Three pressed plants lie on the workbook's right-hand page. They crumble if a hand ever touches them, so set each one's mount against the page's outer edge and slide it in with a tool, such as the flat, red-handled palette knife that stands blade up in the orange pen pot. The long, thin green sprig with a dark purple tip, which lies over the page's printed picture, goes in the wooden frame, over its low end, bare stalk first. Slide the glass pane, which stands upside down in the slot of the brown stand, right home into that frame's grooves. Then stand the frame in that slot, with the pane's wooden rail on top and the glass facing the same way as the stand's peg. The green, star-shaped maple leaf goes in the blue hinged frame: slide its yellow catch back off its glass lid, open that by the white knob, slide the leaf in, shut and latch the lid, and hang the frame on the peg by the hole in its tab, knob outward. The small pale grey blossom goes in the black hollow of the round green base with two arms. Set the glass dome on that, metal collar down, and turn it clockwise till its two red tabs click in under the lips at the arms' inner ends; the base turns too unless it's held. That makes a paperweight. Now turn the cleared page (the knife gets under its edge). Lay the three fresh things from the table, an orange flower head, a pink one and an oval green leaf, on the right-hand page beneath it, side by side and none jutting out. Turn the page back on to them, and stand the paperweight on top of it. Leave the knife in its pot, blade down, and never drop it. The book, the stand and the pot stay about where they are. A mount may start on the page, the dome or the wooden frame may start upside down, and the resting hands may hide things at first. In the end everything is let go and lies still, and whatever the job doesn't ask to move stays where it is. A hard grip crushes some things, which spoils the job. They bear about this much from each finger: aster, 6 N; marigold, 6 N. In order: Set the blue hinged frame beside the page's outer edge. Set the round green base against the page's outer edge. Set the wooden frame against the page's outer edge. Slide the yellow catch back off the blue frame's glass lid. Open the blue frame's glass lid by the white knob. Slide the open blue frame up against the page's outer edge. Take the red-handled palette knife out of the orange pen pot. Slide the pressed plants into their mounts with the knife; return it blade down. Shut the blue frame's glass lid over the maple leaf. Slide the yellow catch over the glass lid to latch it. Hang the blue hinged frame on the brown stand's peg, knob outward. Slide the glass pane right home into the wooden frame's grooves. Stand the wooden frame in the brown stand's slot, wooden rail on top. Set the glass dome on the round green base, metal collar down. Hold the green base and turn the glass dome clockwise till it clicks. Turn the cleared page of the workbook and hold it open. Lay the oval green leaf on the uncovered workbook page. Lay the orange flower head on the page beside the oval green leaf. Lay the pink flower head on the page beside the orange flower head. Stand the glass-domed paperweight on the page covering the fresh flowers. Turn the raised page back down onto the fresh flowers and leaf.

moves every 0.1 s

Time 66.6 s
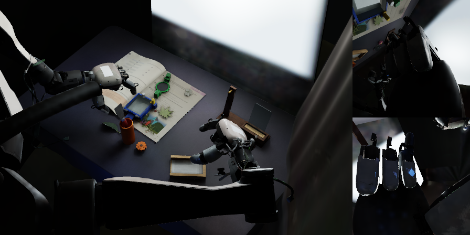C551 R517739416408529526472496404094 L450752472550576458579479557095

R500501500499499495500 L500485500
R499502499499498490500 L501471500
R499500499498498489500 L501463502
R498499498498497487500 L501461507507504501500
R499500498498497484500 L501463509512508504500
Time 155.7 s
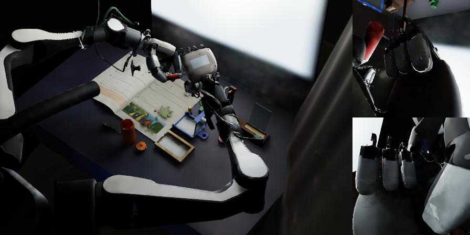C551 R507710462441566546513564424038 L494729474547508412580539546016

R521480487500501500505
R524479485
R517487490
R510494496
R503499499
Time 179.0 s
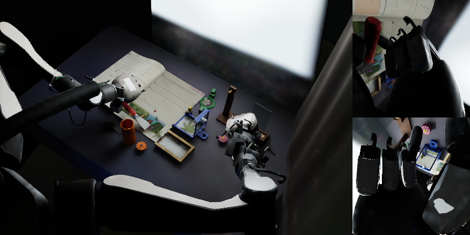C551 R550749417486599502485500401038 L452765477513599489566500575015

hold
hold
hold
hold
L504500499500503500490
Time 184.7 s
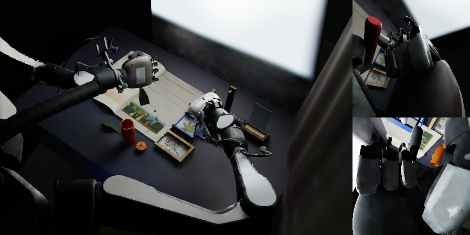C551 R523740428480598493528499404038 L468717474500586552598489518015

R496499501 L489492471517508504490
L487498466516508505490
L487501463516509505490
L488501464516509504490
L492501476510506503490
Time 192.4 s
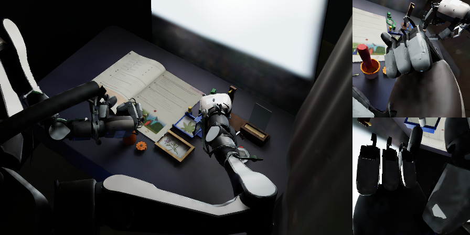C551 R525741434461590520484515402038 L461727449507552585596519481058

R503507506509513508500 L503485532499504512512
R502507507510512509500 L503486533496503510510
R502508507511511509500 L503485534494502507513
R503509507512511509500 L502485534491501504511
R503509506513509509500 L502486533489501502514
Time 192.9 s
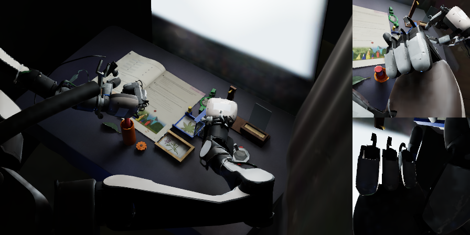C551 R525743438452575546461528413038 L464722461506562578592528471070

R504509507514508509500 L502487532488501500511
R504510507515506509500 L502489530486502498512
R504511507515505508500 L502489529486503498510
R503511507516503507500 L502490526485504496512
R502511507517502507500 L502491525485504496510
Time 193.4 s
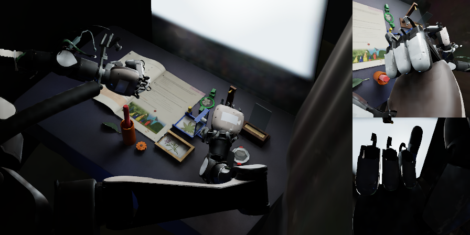C551 R527745441446549568447544427038 L466717473511579560590517460081

R502511507517501506500 L502492524483505496511
R502512507517500506500 L504491524485507496509
R501510505510500503500 L504491523486507496507
R499509502503501500500 L505492519487507496506
R498505501 L505494516489506496505
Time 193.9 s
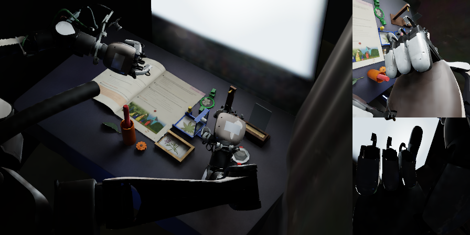C551 R528748443444532576443552436038 L467714483521590537586501449087

L503496510494503498500
L503497507496503499500
L503496507495503498500
L504497506494504498500
L503497509495503498500
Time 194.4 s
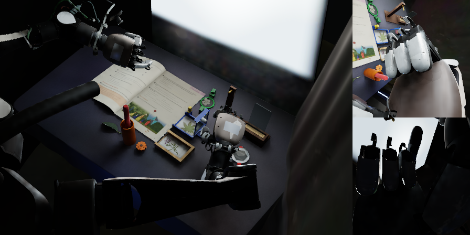C551 R527748443444532577443552437038 L468713486525592529583494445087

L503497509495503498500
L503496507495504498500
L502497505497503498500
L502498502
hold
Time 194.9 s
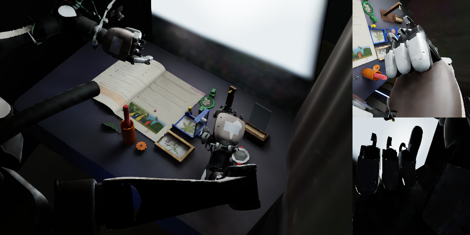C551 R527748443444532577443552437038 L469711490529593522581488443087

hold
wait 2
R498502501504497502500
R496504503509494505500
R495508505509494504500
R494510506507495503500
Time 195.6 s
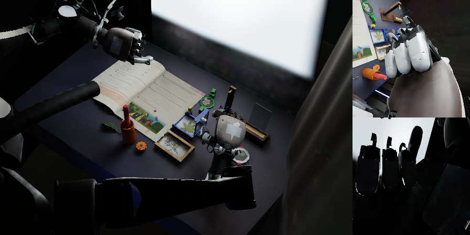C551 R526749445437520575444556439038 L469711489529593521581488442087

R493508505505496503500
R493506505
R493504505
R492502505
R493502504
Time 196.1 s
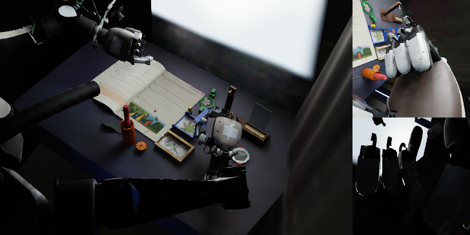C551 R523751446435517574445556439038 L469711489529593521581488442087

R496501503
R498500502
hold
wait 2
R498500500500500500491
R496500499500500500491
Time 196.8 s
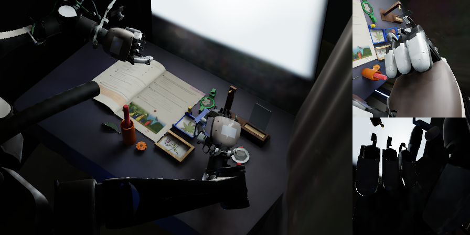C551 R523752447435517574445557439035 L469711489529593521581488442087

R496500499500500500466
R498500499500500500469
R499500499500500500484
R499500499500500500495
R499500499500500500495
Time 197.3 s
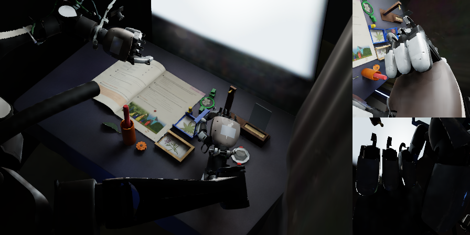C551 R522751447436517575445557439010 L469711489529593521581488442087

R499500500500500501495
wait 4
R502500498
R504500496
R500499500495500494495
R495498505490500487495
R493498507487499485495
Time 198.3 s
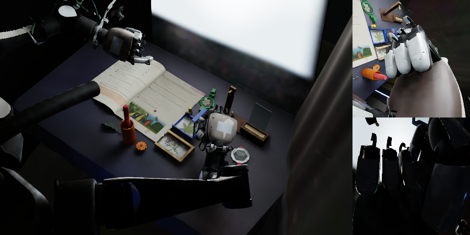C551 R521751448438526574449558436010 L469711489529593521581488442087

R493498507486499486495
R493499507486500486495
R493500506486500486495
R493501506487500486495
R492502506487500486495
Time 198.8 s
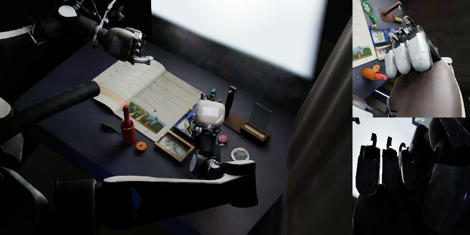C551 R516751452451560563466553422010 L469711489529593521581488442087

R491503507487500486495
R489504508486499486495
R488505509487499487495
R486505510487499488495
R484506510488499487495
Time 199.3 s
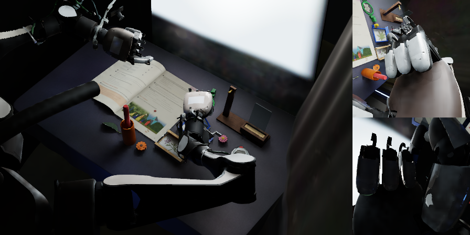C551 R514754456472585546478541411010 L469711489529593521581488442087

R483507511488499488495
R481508511488499488495
R481509512488498488495
R481510512489498488495
R483511512489499488495
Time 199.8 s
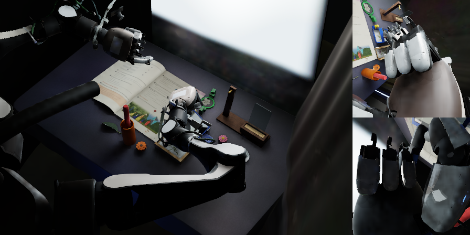C551 R509759458497597524488524404010 L469711489529593521581488442087

R484512511488499488495
R484513511489499488495
R487508509494499494495
R488508507495500494495
R492509505493500492495
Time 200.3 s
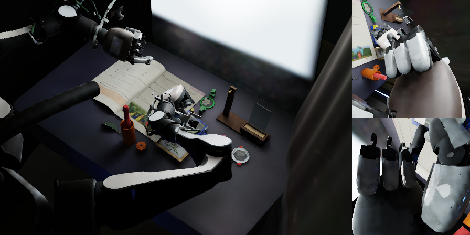C551 R505763461512599510491511401010 L469711489529593521581488442087

R493509506493500492495
R494506505496500496495
R495505504497500496495
R496506503495500494495
R496508503494501494495
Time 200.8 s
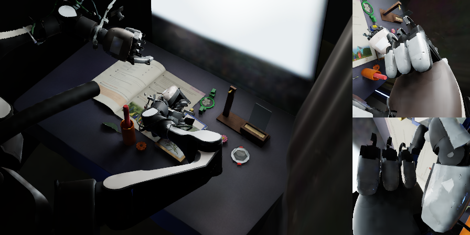C551 R504767462526597499493501400010 L469711489529593521581488442087

R496508504494501494495
R496505504497500496495
R496502503
hold
hold
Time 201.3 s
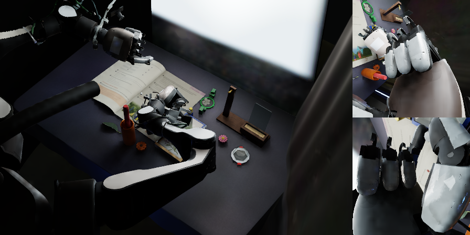C551 R503768463530595496492498400010 L469711489529593521581488442087

hold
R502503499
R504505498
R504505498
R503504498499501500533
R503504497499501500533
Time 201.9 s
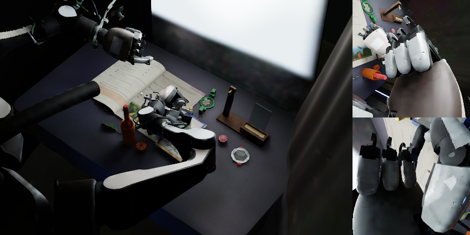C551 R503768463530595497493499400016 L469711489529593521581488442087

R502504497499501500522
R502503497499500500514
R502504497499501500510
R501504497499501501507
R501504497499501501506
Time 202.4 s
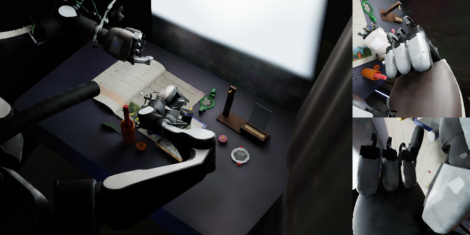C551 R503768464531595497493499400030 L469711489529593521581488442087

R501503497499500501505
R500503497499500500505
R500503498499500500505
R500503498499500501505
R500503498499500501505
R500502498499500500505
R500502498499500500505
R500502498500500501505
R500502498500500501505
R500502498499500500505
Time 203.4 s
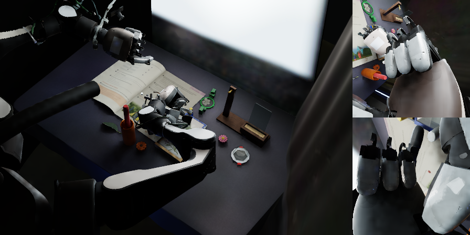C551 R503768464531595497493499400030 L469711489529593521581488442088

R500502499499500500505
R501490500500500501505
R502478501500501502505
R511476510502501505506
R516476522505500507506
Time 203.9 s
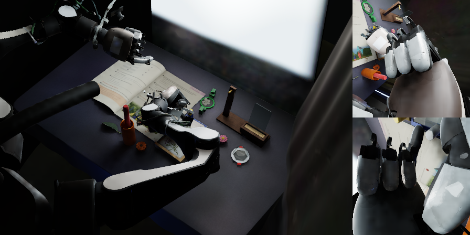C551 R503767462522597493492494401031 L469711489529593521581488442088

R520478526505500506505
R518481520504500502505
R516484517504500501506
R512486516504500502506
R511487516504499502505
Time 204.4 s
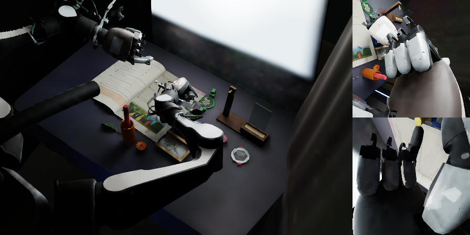C551 R509764468513599495491496400033 L469711489529593521581488442088

R511487515504500501505
R511486514504500500505
R510486514503500500505
R510487514503499500500
R510486514504499500500
